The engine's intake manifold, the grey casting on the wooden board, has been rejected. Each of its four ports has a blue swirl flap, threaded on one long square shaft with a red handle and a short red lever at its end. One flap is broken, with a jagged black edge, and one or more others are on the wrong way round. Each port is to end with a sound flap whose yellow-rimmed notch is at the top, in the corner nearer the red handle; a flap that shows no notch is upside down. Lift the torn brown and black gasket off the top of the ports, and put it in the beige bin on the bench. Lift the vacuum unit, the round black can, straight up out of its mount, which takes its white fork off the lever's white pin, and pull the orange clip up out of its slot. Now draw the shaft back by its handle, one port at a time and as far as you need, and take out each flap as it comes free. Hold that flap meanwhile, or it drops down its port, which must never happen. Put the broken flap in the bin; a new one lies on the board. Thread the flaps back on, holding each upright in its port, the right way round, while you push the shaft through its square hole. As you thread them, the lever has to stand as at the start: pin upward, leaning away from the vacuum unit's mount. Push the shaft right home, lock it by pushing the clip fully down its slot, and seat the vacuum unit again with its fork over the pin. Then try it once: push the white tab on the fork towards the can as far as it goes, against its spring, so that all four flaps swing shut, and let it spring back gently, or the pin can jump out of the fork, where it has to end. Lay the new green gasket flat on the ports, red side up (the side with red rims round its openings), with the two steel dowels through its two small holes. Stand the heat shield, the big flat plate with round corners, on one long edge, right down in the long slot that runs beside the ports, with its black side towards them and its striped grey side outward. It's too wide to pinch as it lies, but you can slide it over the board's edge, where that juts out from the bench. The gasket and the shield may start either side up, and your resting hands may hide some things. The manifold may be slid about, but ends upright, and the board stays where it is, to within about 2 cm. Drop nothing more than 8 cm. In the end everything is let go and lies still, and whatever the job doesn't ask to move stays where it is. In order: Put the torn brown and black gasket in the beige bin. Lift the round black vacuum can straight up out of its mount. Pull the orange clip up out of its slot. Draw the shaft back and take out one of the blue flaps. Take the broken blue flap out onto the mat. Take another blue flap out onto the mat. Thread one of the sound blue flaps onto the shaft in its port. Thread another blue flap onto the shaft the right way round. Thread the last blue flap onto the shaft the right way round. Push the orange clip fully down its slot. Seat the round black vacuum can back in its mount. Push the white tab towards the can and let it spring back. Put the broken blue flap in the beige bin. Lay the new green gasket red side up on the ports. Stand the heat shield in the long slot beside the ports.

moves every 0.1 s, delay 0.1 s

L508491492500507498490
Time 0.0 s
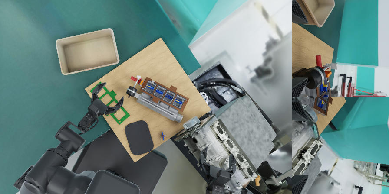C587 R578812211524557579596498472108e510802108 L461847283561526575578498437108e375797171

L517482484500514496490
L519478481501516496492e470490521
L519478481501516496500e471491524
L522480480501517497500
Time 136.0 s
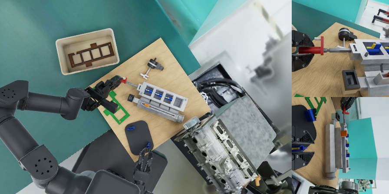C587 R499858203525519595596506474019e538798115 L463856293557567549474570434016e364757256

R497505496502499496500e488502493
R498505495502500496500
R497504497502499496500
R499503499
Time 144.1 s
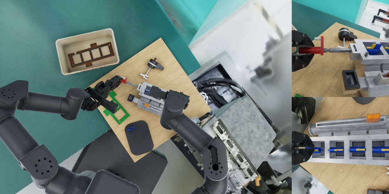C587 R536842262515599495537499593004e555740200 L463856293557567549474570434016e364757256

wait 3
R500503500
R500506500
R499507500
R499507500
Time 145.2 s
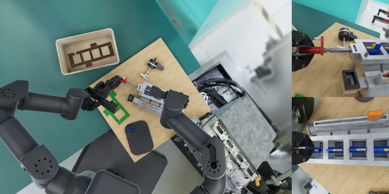C587 R537846262515599494538500593004e554742200 L463856293557567549474570434016e364757256

R499507500
R499507501
R499507500
R499506500e500510498
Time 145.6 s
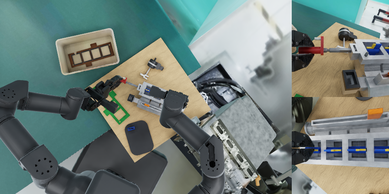C587 R537848262515599494538500593004e554744201 L463856293557567549474570434016e364757256

R499506500e500511498
R498507499
R500505500
R500502501
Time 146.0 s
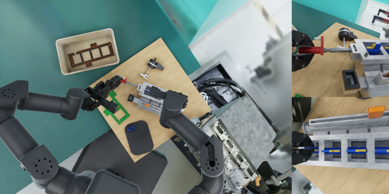C587 R537851261515599494538500593004e554747200 L463856293557567549474570434016e364757256

hold
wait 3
L503500499
L505501498
L507501498
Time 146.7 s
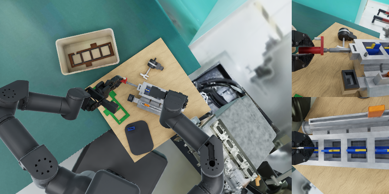C587 R537851262515599494538500593004e554747200 L464856293557566548474570434016e365757257

L506501498
L505501498
L505502498
L505502498
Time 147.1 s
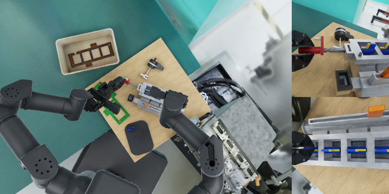C587 R537851262515599494538500593004e554747200 L467856292557566548474571434016e367759258

L501502500
L498502501
L497502501
L497502501
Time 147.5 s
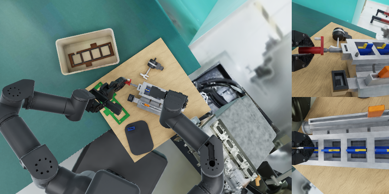C587 R537851262515599494538500593004e554747200 L468856291557566548474571434016e368759258

L497502501
L497502501
L497502501
L497501501
L498501501
L498501501
L498501501
L498501501
L498501501
L498501501
L498501501
L498501501
L498501501
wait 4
R500500500500500500514 L509501496
R500500500500500500505 L516501493
L520500490
L517500489
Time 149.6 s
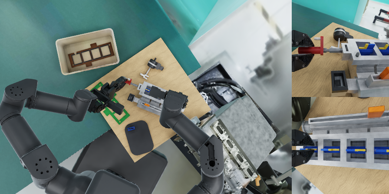C587 R537851262515599494538500593009e554747200 L469857292555566551474571435016e370761259

L518500487499503499490
L517500487
L518500486498502499490
L517500486498502498490
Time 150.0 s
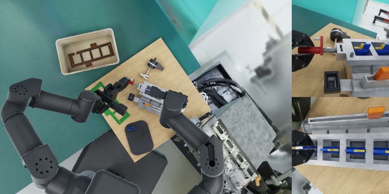C587 R536851262515599494538500593008e554747200 L473857291555566551473572435016e373762260

L515500487498502498490
L511500489
L512500489
L512500489
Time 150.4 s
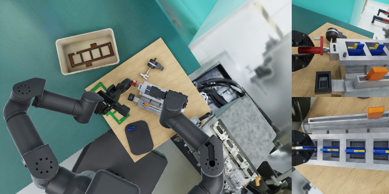C587 R536851262515599494538500593007e554747200 L476857290556566550474571435016e375764261

L510500490
Re501505498 L507500491
Re501505498 L506500492
L506500492
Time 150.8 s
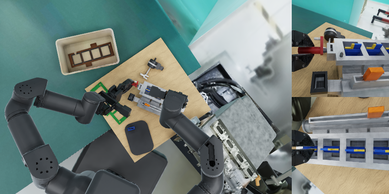C587 R537851262515599494537500593007e554748200 L477857289556566550474571435016e377764261

L506500492
L506500492
L506500492
L505500493
L504500493
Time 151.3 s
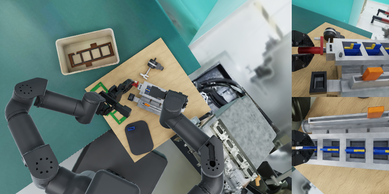C587 R536851262515599494537500593007e554749200 L478857289556566550474571435016e377764262

L504500493
L504500493
L504500493
L504500493
L507501495499502500490
L510501496499504500490
L508500497499503499490
L503500498
L502500497
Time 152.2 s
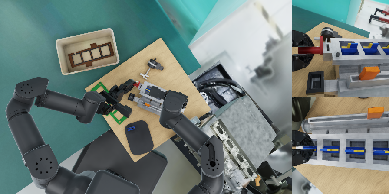C587 R536851262515599494538500593007e554749200 L479857288557566548472571435016e377764262

L502500497
L502500497
L502500497
L502500497
L502500497
R500500500500500500513 L502500498500501500515
R500500500500500500513 L502500499500500500515
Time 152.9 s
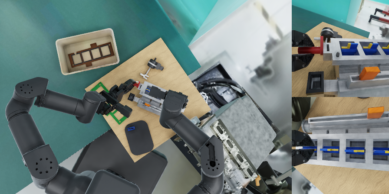C587 R536851262515599494538500593009e554748200 L480857288557566548472571435016e377764262

R499485500500501500510 L501500499500500500513
R499470500 L500499502501500500506
R500475503 L499500502
R499485502501505505540 L490490494
